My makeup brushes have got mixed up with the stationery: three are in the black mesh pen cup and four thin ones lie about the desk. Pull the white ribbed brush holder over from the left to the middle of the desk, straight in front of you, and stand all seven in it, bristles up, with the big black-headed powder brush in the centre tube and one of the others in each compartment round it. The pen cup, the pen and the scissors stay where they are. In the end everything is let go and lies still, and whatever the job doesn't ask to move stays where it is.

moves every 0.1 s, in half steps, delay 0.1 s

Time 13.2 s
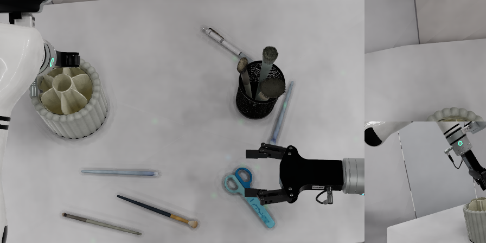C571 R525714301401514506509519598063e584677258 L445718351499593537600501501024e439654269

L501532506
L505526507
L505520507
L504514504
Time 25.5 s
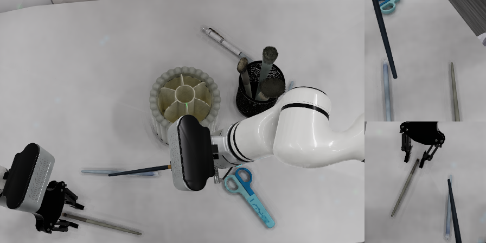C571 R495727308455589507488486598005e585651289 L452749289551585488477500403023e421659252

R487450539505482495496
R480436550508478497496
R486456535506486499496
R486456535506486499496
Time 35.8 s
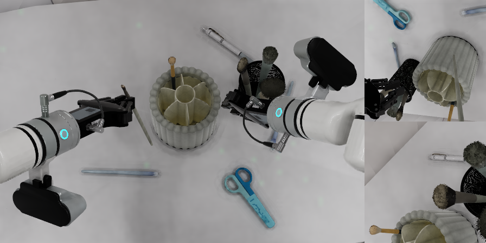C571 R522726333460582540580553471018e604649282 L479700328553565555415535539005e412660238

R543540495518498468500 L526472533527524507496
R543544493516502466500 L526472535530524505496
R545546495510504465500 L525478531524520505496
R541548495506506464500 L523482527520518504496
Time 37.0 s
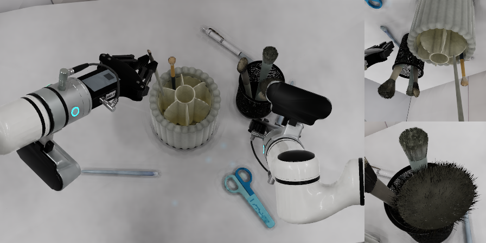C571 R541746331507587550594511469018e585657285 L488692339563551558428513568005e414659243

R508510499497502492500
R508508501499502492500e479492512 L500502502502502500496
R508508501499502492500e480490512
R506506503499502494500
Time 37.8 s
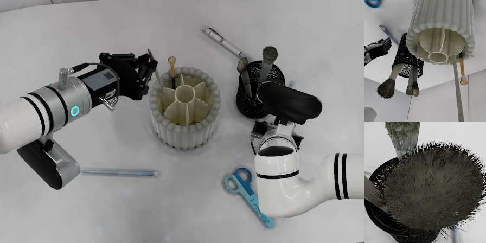C571 R545750331517587547594500466018e579657287 L488692339564551558428513568005e415660243

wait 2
R500510500500500500505 L502530502
R500522498500500500505 L504560502
R500520498 L505556495
R498516498 L505552495
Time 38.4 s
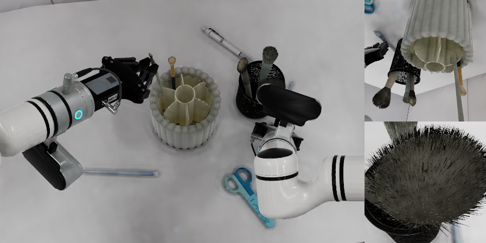C571 R545752331517587547594500466022e578658286 L488699340564551558428512569005e417662242

R500516500 L504564496
R498512498 L503558492
R498506500 L507546495
R498504500 L506546497
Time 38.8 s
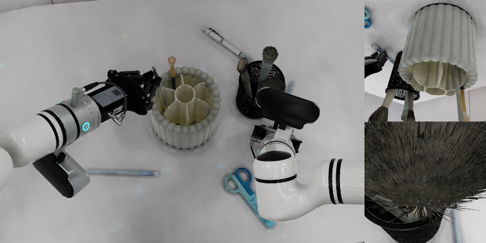C571 R545755331517587547594500466022e578659285 L489710340564550558428511569005e421667240

R500504500 L507540493
L507530495
L502528496
R500502500 L503528494
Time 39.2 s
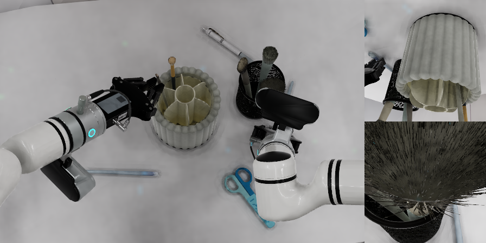C571 R545755331517587547594500466022e578659285 L489716339564550558428512569005e424669239

L503524494
L502520496
L502516496
L502508496
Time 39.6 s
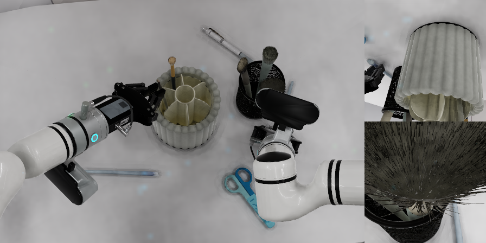C571 R545756331517587547594500466022e577659285 L490720339564551558428512569005e426671239

L500510496
Re493496505 L500514496
R500502500e493496505 L500514496
L500510498
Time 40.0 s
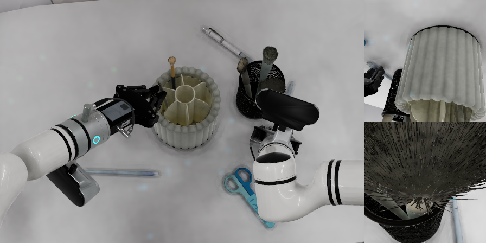C571 R545756331517587547594500466022e577659285 L490722338564551558428512569005e427671239

L498506498
hold
hold
hold
R500500500500502500478 L500502500500500500514
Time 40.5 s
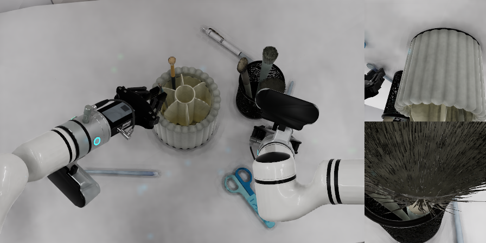C571 R545756331517587547594500466022e577659285 L490723338564551558428512569005e427671239

R500502500500502500478 L500502500500500500514
R498502500500500500489 L482492480497504510510
R498502500500500500495 L464482462494510519500
R498478500496510504495 L461504459493516529500
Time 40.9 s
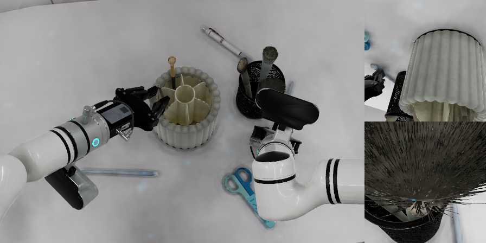C571 R545756331517587547594500465006e577658286 L489721336564553556429512570017e425670239

R496454498489520509495 L472528464492518535500
R492438499488528513495 L488532466490520535500
R491436495488532513495 L489532473490520535500
R481442488488534515495 L489532475490520533500
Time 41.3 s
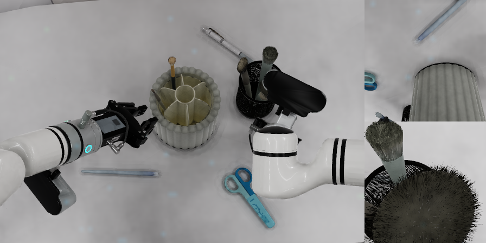C571 R544747330517591537587504451006e578654289 L485726328555571544436502577017e418663243

R478446485488534515495 L493530475492522533500
R474448483490532515495 L495528477492522531500
R472448483492534515495 L496526479491520529500
R472448481492534515495 L494524483491518529500
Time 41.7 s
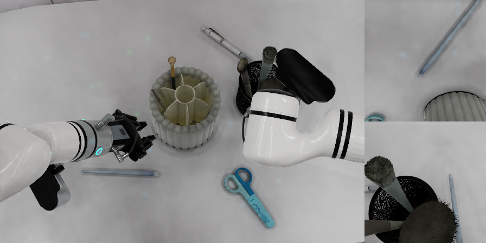C571 R538735326514596525569509428006e577650292 L483733322542586529450495586017e420658253

R472448483492532517495 L498524484491518527500
R472448483494532517495 L500522484491518525500
R474446483494534517495 L500522484491518525500
R472448483496532518495 L501520488493518523500
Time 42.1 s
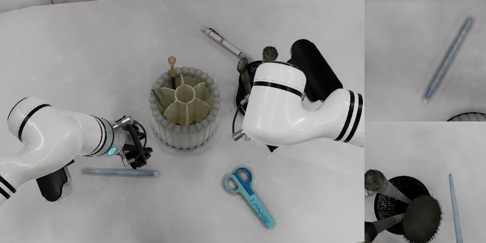C571 R532725322507598518550512414006e576647293 L482738318529593520461493592017e425655261

R471450487498532518495 L501518488493518521500
R471452491498532518495 L501518488493518521500
R472454495498532520495 L501516488493516521500
R474458501500532520495 L501514488494516519500
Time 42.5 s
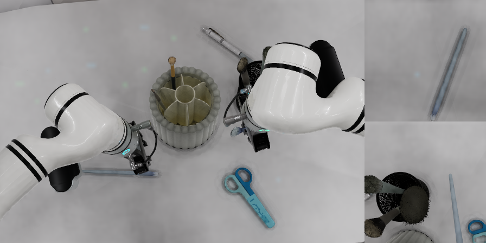C571 R525715320497599516525516405006e576646294 L482742316516598512473493596017e433653268

R475462503502532520495 L501514490494516519500
R475466507502530520495 L501514492496514518500
R476468513502530520495 L503514492496514516500
R478468518501532522495 L501514492494512515500
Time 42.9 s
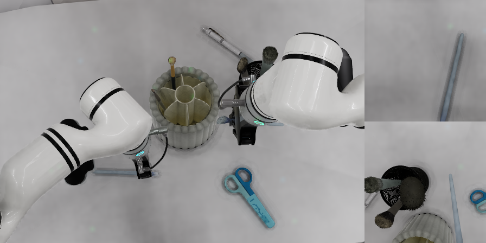C571 R519707321486597519500519402006e577647293 L482745314505600507483494598017e441651272

R478472520503530525495 L501510494496512516500
R475476523505528525495 L503510492496512514500
R475476525505528527495 L501510492496512514500
R474476529505528527495 L501508494497510512500
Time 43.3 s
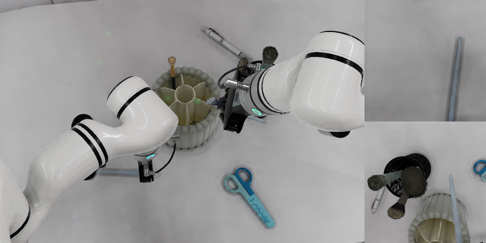C571 R513700326472592527472519406006e579650291 L482747312494600503492497600017e450650274

R476480531503528527495 L500508496497510512500
R476484535505526529495 L498508496497508512500
R477486540504526531495 L502506496497508510500
R479488542504524531495 L502506496499508508500
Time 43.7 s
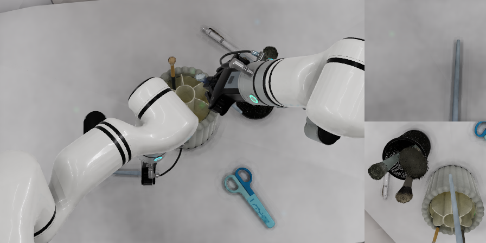C571 R509697333461585536453515413006e581654288 L482749311488599501497498600017e456650275

R479488544504524531495 L500504496499506508500
R481490542504522531495 L498504498499506506500
R484492536505518527495 L498502500500506504500
R489496529502514520495
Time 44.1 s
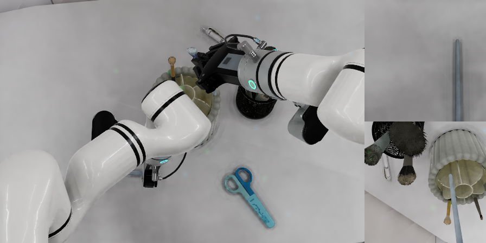C571 R504694342450572547437506423006e583661282 L482750310484599501501500600017e460650275

R489496523502510516495 L498500502500502504500e513488506
R493498521502510514495 L498500502e515486506
R496500518501508512495 L502500502
R496500514499506510495
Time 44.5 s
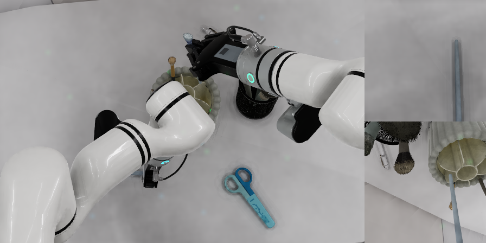C571 R502693346446567551432501426006e583665278 L482750310483598501503500600017e461649276

R496500514501506508495
R499502512501504508495 L498500500500500502500
R499502510499504508495e512500497
R499500510499504508495e512498499 L500502500500502502500
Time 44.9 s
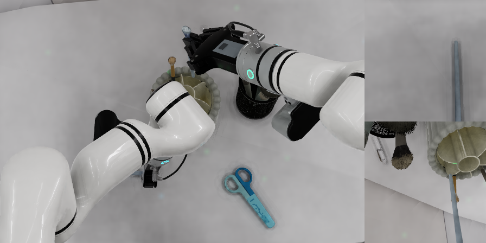C571 R501692349443562553430496429006e583667276 L482750310482598501502500600017e462649276

R499500510502504504495
R502504504
R500504500 Le505490505
Le505492505
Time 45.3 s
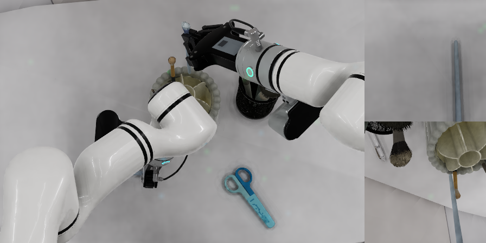C571 R500692350442561555429496430006e584667276 L482751309482598500503500600017e462648276

L500498504
hold
hold
hold
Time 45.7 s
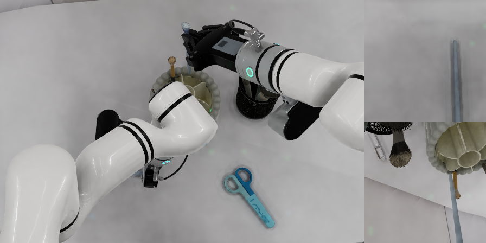C571 R500692350442561555429495430006e584667276 L482750310482598501503500600017e463648276

hold
hold
hold
R502530502500500502495 L498512500
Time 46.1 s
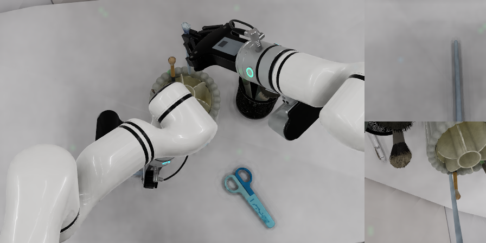C571 R500692350443561555429495430006e584668275 L482750310482598501503500600017e463648276

R502560502500500504495 L498526502500500500505
R504554498 L500524498498500500505
R502550498 L503516494
R500558498e514508480 L506512497
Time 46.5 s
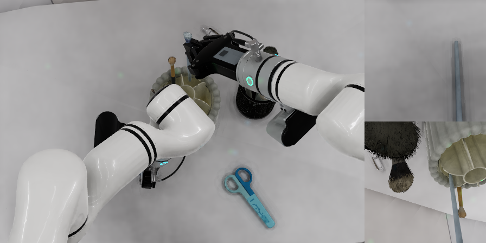C571 R501702351442560555429494430006e585670271 L481754311481598500503500600021e465649275

R501554494e518504486 L506510497
R504540498 L506506497
R504538498 L504504496
R503538494 L504504498
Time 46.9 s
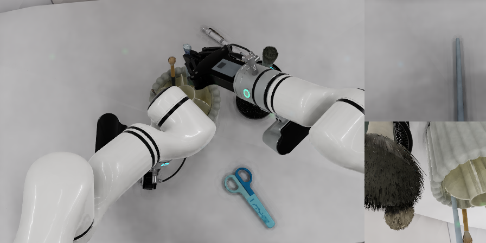C571 R501712350442560555429494430006e587671268 L481755310481598500503500600022e466650274

R498520496 L502504498
R498516496e514494504 L504502496
R498518498e516492504 L504502496
R504516500 L502502498
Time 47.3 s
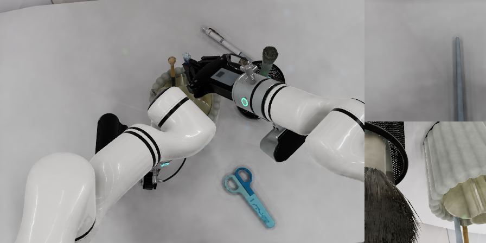C571 R501717349441560554428493431006e587672267 L481756310481598500503500600022e467650274

R502512500 Le504492504
R502512498 L504500498e504490504
R500512498 L502498502
R498512498
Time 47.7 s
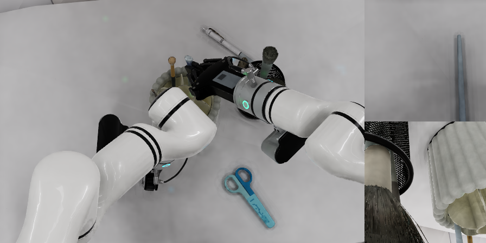C571 R502720349442560555428494430006e588672267 L482756310482598500503500600022e467649275

R498512496e510494503
R498508496e511492507
hold
hold
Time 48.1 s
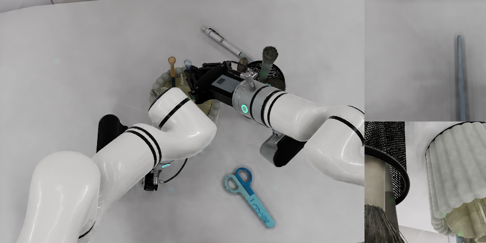C571 R502722348442560554428493430006e589671267 L482756310482598500503501600022e467649275

hold
hold
R500498500502500500514 L500500500500500500478
R500500500500500500514 L500502500500500500478
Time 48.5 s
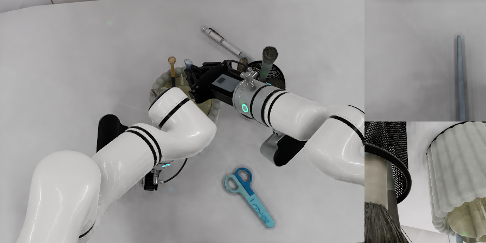C571 R502722349442560555429494430008e590672266 L482756310482598500503501600011e467649275

R516486482493508507511 L500502500500500500489
R532472464486516513500 L500504500500500500494
R543490457482524514500 L502474498505496491494
R542508453480526516500 L504442498509492479494
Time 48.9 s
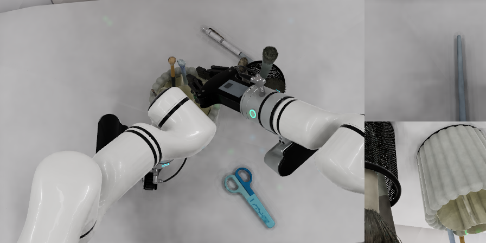C571 R506718343442560556423483439019e592673261 L485755309485599501502499600007e463648275

R526510467487516511500e514508463 L481454508506494487494
R526512469486516513500e517504462 L480456514508490485494
R529514457484522516500 L506446503511488471494
R534522448480526520500 L501442508514484465494
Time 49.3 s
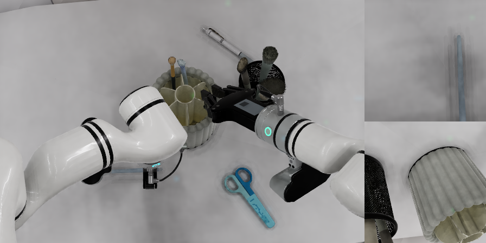C571 R512720335444560557418468453019e595676249 L485743309501600507496493600007e443643276

R530520447479524522500e515504427 L492448513514482467494
R531516455479524524500e519496438 L497448510514484467494
R532514464481524524500 L499448508514484465494
R529510473481524524500 L499450508514484465494
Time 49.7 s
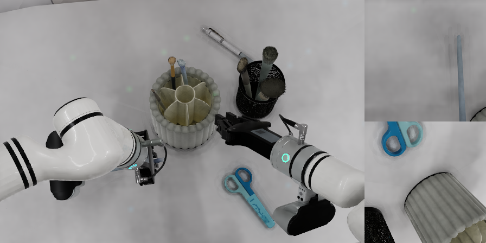C571 R518723325444559558419449473019e597677236 L487732311525595518482487598007e424641268

R525508477479524526500 L499452508514484467494
R524504485481522526500e519488472 L501452506514484467494
R527504489481522526500e525486477 L501450506514482465494
R527506491481520524500 L499452508512482467494
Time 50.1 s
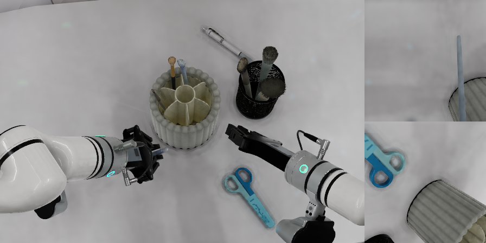C571 R522724321442557558428431495019e599675229 L489721312545584531468483593007e411642255

R525504495481522526500 L499456510512484467494
R524502501481522526500 L503458510512486469494
R524502501481520528500 L501460508512484469494
R524500503481518528500 L503460510512486469494
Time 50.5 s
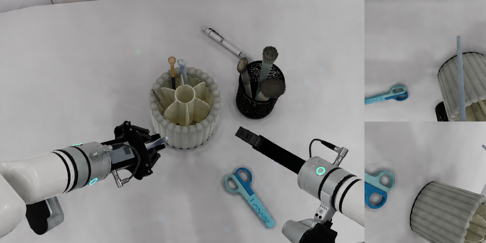C571 R525725321440554559441420513019e602673226 L490713313558570541457483589006e405645243

R524502503481518526500 L501464510509486471494
R522500505481518526500 L500466516509486473494
R521498507481518528500 L500468514509488475494
R521498507481518528500 L502470516507486475494
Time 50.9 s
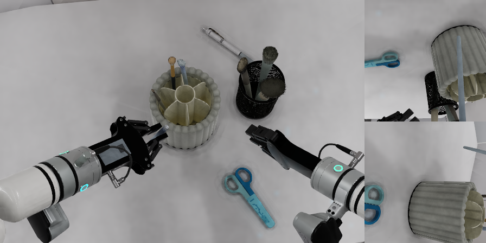C571 R529725321437550559461413531019e607671226 L491705316567554551447485584006e403649233

R519498508481518528500 L502472516507486475494
R519498508479518528500 L502474516507488475494
R519498508479516528500 L500476518505488474494
R515498508479514528500 L502480516505490476494
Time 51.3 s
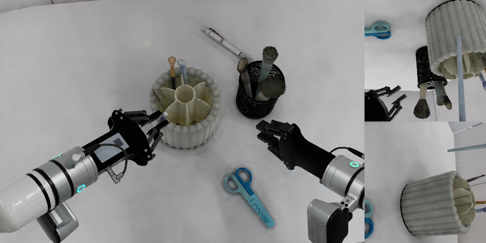C571 R533724323434545560487414550019e608670226 L492698320570537561438490578006e407657224

R515498510478516530500 L504482515505492478495
R513496510478516530500 L504484515504492480494
R513494510478514530500 L502484516504492480495
R515496510478514530500 L502486516504492482495
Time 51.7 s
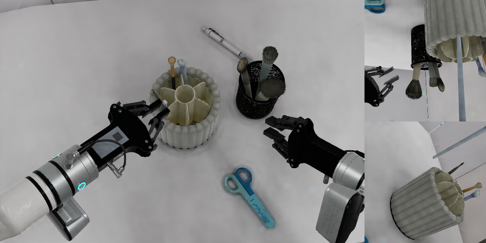C571 R536724325431541560510423563019e606671227 L493695323572525565434495575006e415666219

R513494512479514528500 L502486516504492484495
R511494511477512527500 L500488514504494486495
R513494512479512528500 L498490514504494486495
R514494514479512528500 L499492512501494488495
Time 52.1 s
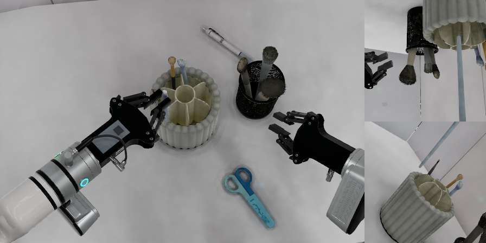C571 R539723327430537561529437572019e606672228 L493692325571517569431498572006e421671217

R511494511476512529500 L501492512501496488495
R513494514477512527500 L499494512503496492495
R513496512477512525500 L499496510503496492495
R509496509486506514500 L500496504
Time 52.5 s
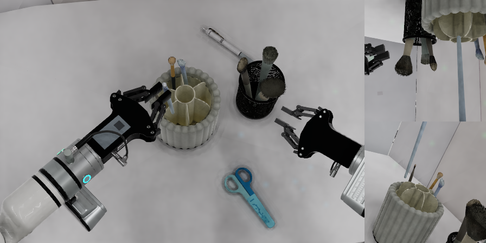C571 R542722330428533561549462578019e606672231 L494690328570510571429501570006e426674217

R507496507488504513500 L498500504
R509496509486506518500 L498498504500498498495
R509496509486506516500 L498498504
R507494509484506516500 L498500504500498496495
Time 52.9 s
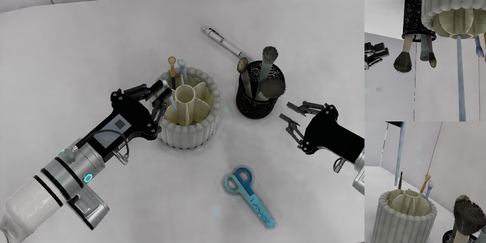C571 R543722331427531561555473579019e606672233 L494690328570509571429502570006e427675217

R507494507484506516500 L496500504
R509498507484506516500 L496500502
R505498505491504511500 L496500502
R504498504 L496502502
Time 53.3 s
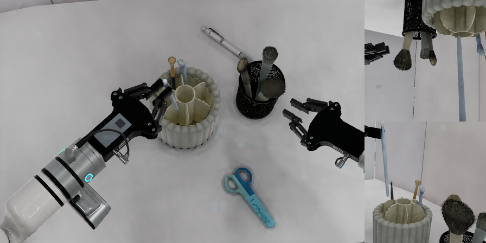C571 R545721332426530560560489579019e607671235 L494690328570508571428503570006e428675217

R500498500 L498502502
hold
hold
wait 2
R491504511500500500512 L500530500
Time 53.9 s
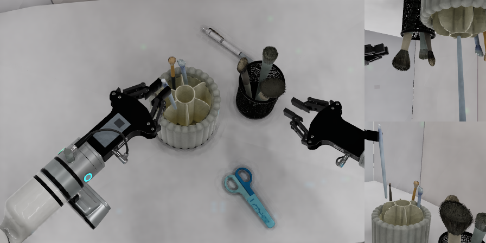C571 R545721332426529561561490579019e606672236 L493690329569508572428503569006e429676217

R480510520500500502512 L500560500
R480508518500500502508 L502550498
R476508519500500504500 L508544499
R471512527 L508558503
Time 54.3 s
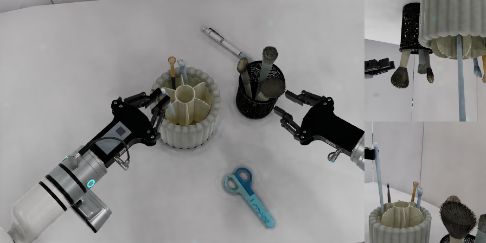C571 R542723335426529561561491579030e604673239 L493700328569508572428503569006e434678218

R471506521 L508546501
R478504516500498502500 L512534503
R486508513 L509538505e507502523
R487502511 L510532503e502500518
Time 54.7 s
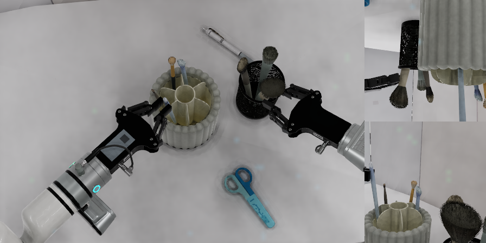C571 R537725339425528560561493579031e601674243 L493711329569508572428503569006e438680221

R489500507 L510522503
R493500505 L506522503
R495502505 L508518503
R498502504 L508512503
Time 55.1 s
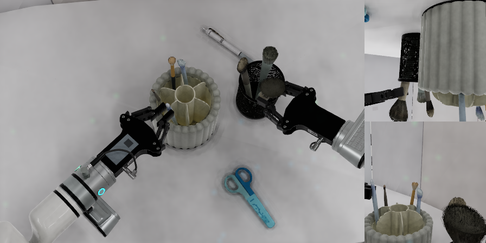C571 R535725340425528560560493579031e600675245 L494717329569508572428503569006e440680225

R498500504 L506510503
R498500504 L504510502
L504504502e489496505
L506502503e487496505
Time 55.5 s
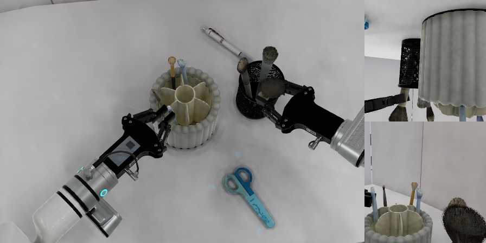C571 R535725341425527560560493579031e600675246 L495720329569507572428504569006e441680228

R500502502 L500508502
R498502504 L500512502
R498502504 L504506502
L504498502
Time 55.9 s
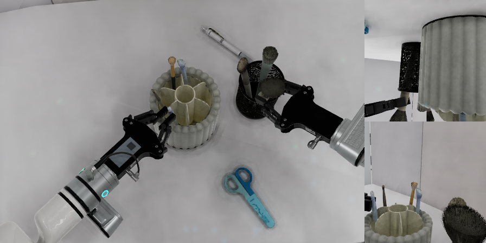C571 R535726341425528560561493579031e599675246 L495722329569508572428503569006e440679230

L502496502
L502496502
hold
hold
hold
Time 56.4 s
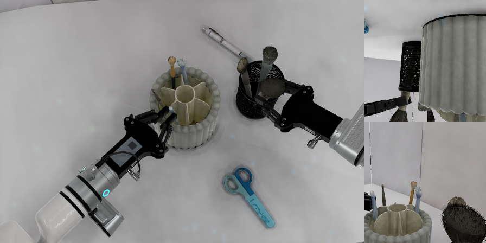C571 R535726341425528560561493579031e599675246 L495722330569508572428503569006e440679230

hold
R500498500500500500469 L500500500500500502514
R500498500500500500469 L500500500500500502513
R500500500500500500482 L500504496500500502509
R500502498500500500483 L498504498
